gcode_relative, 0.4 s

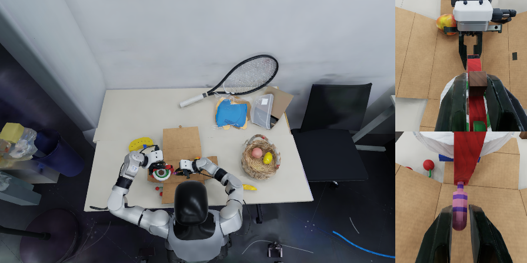R 283 87 57, -8 89 -45, 100 9 -1, 13. L 280 135 183, 8 -69 -72, -99 -11 0, 14. Camera -118 -13 1174, 50 -2 -86, -5 -100 -1

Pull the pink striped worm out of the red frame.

T1 G91 G1 X3.1 Y-26.4 Z-7.5 A0.0 B0.0 C0.0 S8.6
T2 G91 G1 X-0.7 Y-1.1 Z0.2 A-0.1 B0.4 C-0.3 S0.0
